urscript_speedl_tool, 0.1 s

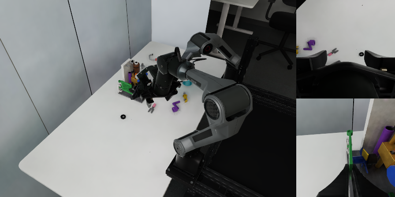R -85 781 896, -72 49 49, 56 0 83, 4. L 40 614 638, -12 97 23, -89 0 -46, 77. Camera 851, 0 69 73, 100 0 0

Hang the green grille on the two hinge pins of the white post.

speedl(in_tool([-0.012, 0.000, -0.001, 0.00, 0.00, 0.00]), a=5) # right
rq_move(255) # right
speedl(in_tool([0.000, 0.000, 0.000, 0.00, 0.00, 0.00]), a=5) # left
rq_move(59) # left
